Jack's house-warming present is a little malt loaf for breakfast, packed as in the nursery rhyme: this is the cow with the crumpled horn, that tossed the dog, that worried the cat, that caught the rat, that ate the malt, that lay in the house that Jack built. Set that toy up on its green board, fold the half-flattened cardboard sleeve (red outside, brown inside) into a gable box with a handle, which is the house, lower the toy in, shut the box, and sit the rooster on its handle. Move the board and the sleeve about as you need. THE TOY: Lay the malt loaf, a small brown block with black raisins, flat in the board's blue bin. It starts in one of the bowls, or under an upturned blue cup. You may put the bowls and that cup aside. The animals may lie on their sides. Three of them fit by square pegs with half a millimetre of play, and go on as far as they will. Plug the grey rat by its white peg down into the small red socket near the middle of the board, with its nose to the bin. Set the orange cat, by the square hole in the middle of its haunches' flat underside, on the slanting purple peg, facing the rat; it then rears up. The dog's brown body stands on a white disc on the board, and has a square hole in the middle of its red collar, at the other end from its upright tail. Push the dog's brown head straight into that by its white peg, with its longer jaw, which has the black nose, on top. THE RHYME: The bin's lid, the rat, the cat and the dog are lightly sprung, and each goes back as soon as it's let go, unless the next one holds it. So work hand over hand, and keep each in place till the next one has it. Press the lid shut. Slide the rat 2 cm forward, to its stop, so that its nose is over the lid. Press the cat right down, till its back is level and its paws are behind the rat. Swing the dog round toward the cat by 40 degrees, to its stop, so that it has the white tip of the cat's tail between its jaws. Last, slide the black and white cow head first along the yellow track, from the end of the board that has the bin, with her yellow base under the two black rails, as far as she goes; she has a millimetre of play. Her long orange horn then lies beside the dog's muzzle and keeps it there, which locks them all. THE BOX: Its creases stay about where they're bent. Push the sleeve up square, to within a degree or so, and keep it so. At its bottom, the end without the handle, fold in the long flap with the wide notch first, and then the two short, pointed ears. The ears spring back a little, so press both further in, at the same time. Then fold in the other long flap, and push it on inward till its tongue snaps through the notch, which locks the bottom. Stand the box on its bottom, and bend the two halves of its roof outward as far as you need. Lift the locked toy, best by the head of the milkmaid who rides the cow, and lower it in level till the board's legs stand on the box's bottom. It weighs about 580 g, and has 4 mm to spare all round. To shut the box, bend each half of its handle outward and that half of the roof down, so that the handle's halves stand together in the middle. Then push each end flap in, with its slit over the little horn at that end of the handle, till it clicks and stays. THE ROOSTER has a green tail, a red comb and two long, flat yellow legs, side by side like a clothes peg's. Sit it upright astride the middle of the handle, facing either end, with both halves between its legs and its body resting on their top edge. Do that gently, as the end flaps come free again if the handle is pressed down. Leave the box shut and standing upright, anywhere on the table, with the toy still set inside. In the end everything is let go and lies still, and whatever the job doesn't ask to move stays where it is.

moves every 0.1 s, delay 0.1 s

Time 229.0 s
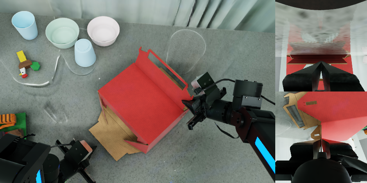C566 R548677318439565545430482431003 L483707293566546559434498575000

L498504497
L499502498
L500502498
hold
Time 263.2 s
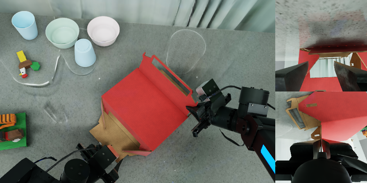C566 R551677314439565546429482432003 L499700288564552557435496576054

L491502516500500496519
L494503511499501498516
L496504505499501499507
L499505500
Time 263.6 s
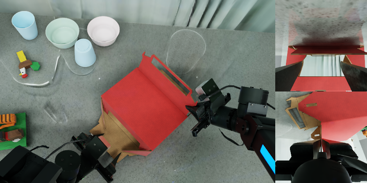C566 R550677314439565546429482432003 L495701295566547559434500575081

L502503499
L508503504
L513505509
L515507511
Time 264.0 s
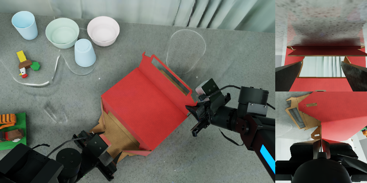C566 R550677314439565546429482432003 L498701297567546558435499576081

L515507511
L516506512
L517507511
L513505508
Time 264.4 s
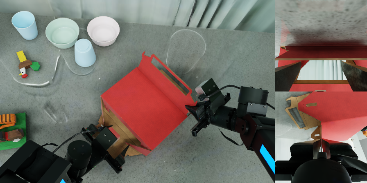C566 R550677314439565546429482432003 L504703302567547558435499576081

L508504506
L496502497
L487501488
L478498481
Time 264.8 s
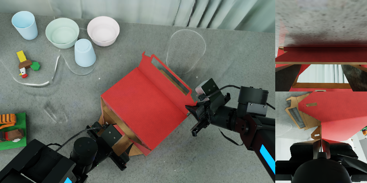C566 R550677314439565546429482432003 L503704301566549557434500575081

L475492479
L484493486
L491495497
L494496502
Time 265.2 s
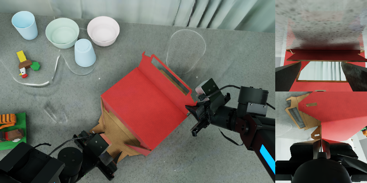C566 R550677314439565546429482432003 L496703296566549558434501575081

L489498510
L488499516
L493500512
L499502502
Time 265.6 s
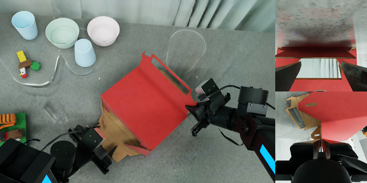C566 R550677314439565546429482432003 L491702302565547559433500574081

L508505502
L513507507
L516508510
L516507511
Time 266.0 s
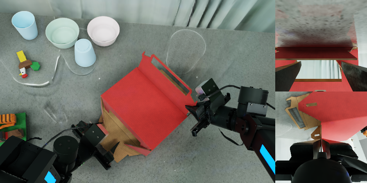C566 R550677314439565546429482432003 L495703304567546558434499576081

L516505512
L516504512
L510504506
L504503501
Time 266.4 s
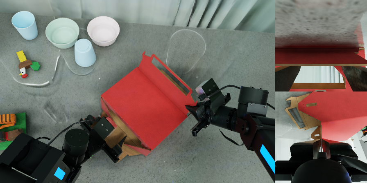C566 R550677314439565546429482432003 L500704309566547558434499575081

L495501490
L489499484
L488496484
L491493490
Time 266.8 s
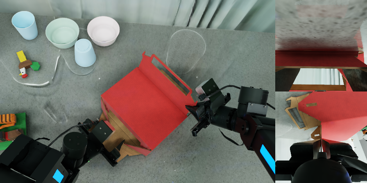C566 R550677314439565546429482432003 L498705305566549557434501575081

L496495494
L497496493
L498496492
L499496492
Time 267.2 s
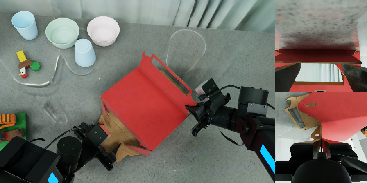C566 R550677314439565546429482432003 L495704302566549558434500575081

L499496493
L499497493
L499497492
L500497494
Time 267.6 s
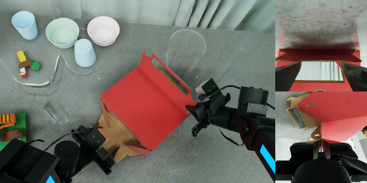C566 R550677314439565546429482432003 L494703299566548558434500575081

L501497497
L502497499
L502497500
L502498500
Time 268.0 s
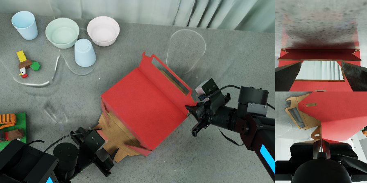C566 R550677314439565546429482432003 L494703299566548558434500575081

hold
hold
hold
hold
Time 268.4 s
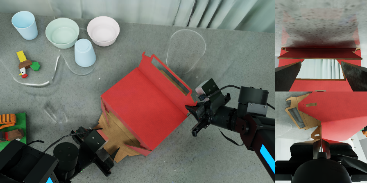C566 R550677314439565546429482432003 L494702299566548558434500575081

hold
L495497494500500500481
R499500501 L490494489500499500481
R499500501 L485493485501499500477
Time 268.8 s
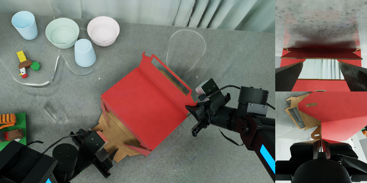C566 R550677314439565546429482432003 L493702297566549557434501575069

R498500502 L482493484502499500486
R498500503 L483495485502500499473
R498500503 L485496488502500499479
R499500502 L486497490503500499472
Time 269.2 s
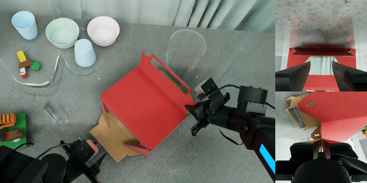C566 R550677315439565545430482431003 L486700290566548558434501575033

L487498490502500499481
L492501495502500499488
L498503499
L500515501501500500491
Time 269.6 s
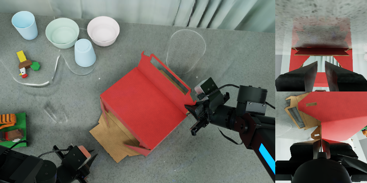C566 R550677315439565545430482431003 L483701288566546559434500575013

L501524501501500500492
L500518500
L500507501501500500496
L500504501
